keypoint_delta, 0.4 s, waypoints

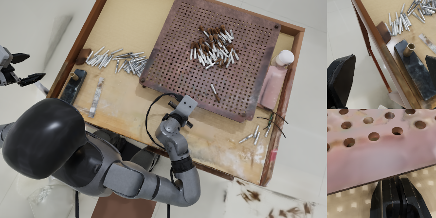R 102 740 187, 48 59 65, 80 1 -60, 4. L -396 610 278, 60 57 56, 69 -1 -72, 80. Camera 749, 1 97 22, 100 -1 0

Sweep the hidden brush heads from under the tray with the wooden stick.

R527487469498489509492488517 L500500500
